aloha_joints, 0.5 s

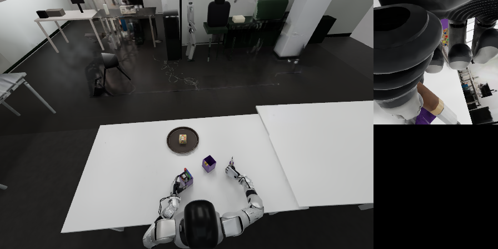R joints -21 -64 53 36 -91 11 -46, 361 -282 27, 78 -31 -54, -38 -92 -2, 14, tips -5 -86 129, -7 -113 129, 4 -79 86, 19 -84 84, 33 -87 74. L joints 10 30 -38 -33 -7 38 37, 272 64 60, 48 -78 -39, 85 53 -1, 69, tips -18 59 138, -20 143 132, -1 79 85, 14 83 83, 28 83 77. Camera -73 42 1062, 64 -2 -77, -6 -100 -2
[0.181, 0.528, -0.668, -0.577, -0.130, 0.668, 0.640, 0.81, -0.018, 0.059, 0.138, -0.020, 0.143, 0.132, -0.001, 0.079, 0.085, 0.014, 0.083, 0.083, 0.028, 0.083, 0.077, -0.367, -1.112, 0.923, 0.626, -1.590, 0.185, -0.808, 0.17, -0.005, -0.086, 0.129, -0.007, -0.113, 0.129, 0.004, -0.079, 0.086, 0.019, -0.084, 0.084, 0.033, -0.087, 0.074]

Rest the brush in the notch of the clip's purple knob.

[0.187, 0.524, -0.666, -0.572, -0.135, 0.680, 0.643, 0.32, -0.018, 0.058, 0.138, -0.020, 0.142, 0.132, -0.001, 0.079, 0.085, 0.014, 0.083, 0.083, 0.028, 0.083, 0.077, -0.366, -1.066, 0.930, 0.700, -1.603, 0.206, -0.838, 0.00, -0.005, -0.085, 0.129, -0.007, -0.113, 0.129, 0.004, -0.079, 0.086, 0.019, -0.084, 0.084, 0.033, -0.087, 0.074]
